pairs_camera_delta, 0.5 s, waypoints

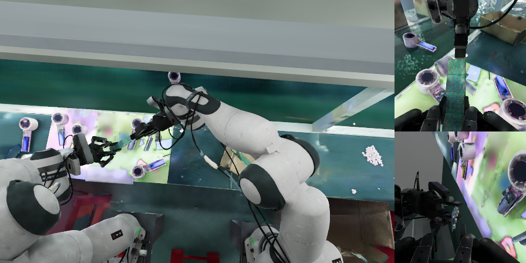R -257 22 1048, -85 47 25, 32 9 94, 32. L -343 66 1076, 75 -20 63, 43 88 -22, 28. Camera 1181, 0 -25 -97

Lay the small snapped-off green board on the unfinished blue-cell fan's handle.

R: position x=-28 y=+12 z=+9 rotation rx=-0.2 ry=-1.1 rz=+0.5 grip=-1 | L: position x=+0 y=+0 z=+0 rotation rx=+0.0 ry=+0.0 rz=-0.1 grip=-28
